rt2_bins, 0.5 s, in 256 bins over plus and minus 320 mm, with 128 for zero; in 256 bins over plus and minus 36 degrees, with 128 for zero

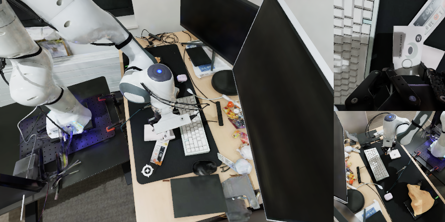R 386 -270 87, 1 -3 -100, -99 11 -1, 48. Camera 260 -569 766, 21 46 -86, 90 -43 -1

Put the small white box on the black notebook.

0 118 73 134 129 128 98 232
